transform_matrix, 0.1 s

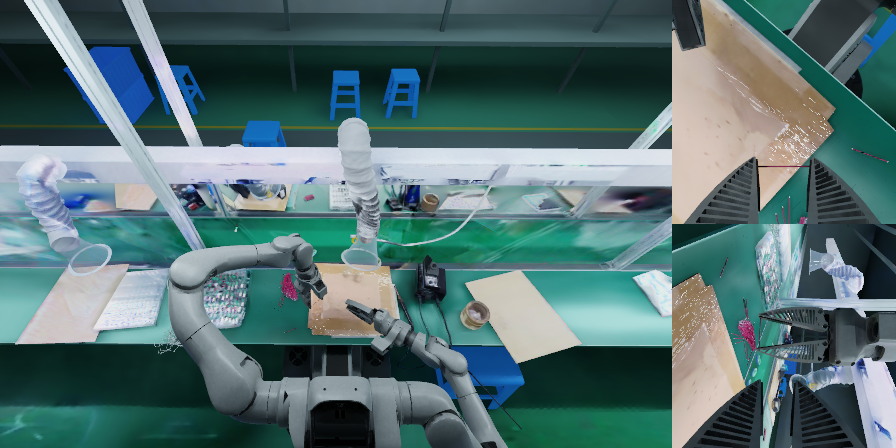R 365 -47 147, 57 81 -17, 10 14 99, 30. L 404 92 99, -9 -11 -99, -66 75 -2, 50. Camera -111 11 1214, 64 0 -77, 0 -100 0
right matrix: -0.818 0.100 0.567 0.365 0.576 0.137 0.806 -0.047 0.003 0.986 -0.169 0.147; gripper: 0.030
left matrix: -0.746 -0.659 -0.091 0.404 -0.651 0.751 -0.108 0.092 0.140 -0.021 -0.990 0.099; gripper: 0.050

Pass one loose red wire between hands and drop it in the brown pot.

right matrix: -0.817 0.100 0.568 0.365 0.577 0.135 0.806 -0.047 0.004 0.986 -0.168 0.147
left matrix: -0.688 -0.717 -0.117 0.403 -0.703 0.697 -0.142 0.066 0.183 -0.016 -0.983 0.113; gripper: 0.044
